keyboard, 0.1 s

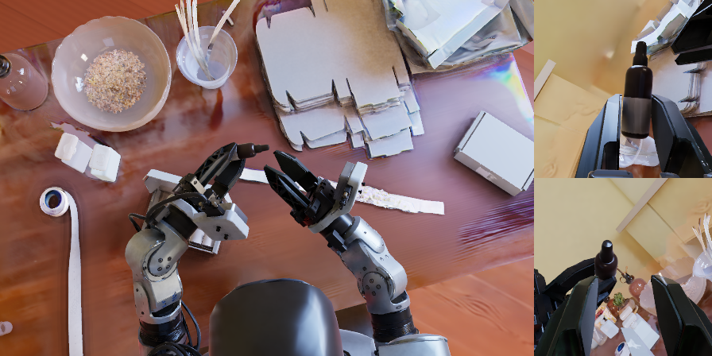R 11 818 154, -71 -25 66, 31 72 62, 36. L -42 803 165, 62 14 78, 40 79 -46, 20. Camera 1029, 0 99 16, 100 0 0

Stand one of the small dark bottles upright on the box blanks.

R> x1 L> f1 x11
